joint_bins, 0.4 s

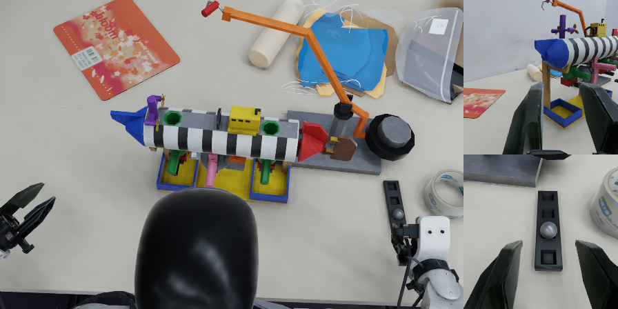R joints 17 -37 -33 -14 38 29 26, 239 -333 53, 88 4 -48, 4 -100 -1, 41. L joints 8 47 40 7 -61 0 -77, 224 275 190, 69 -69 21, -70 -71 0, 28. Camera -101 -28 893, 50 1 -87, 3 -100 0

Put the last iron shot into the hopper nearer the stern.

125 127 131 136 124 126 128 131 128 128 128 128 128 128 128 87
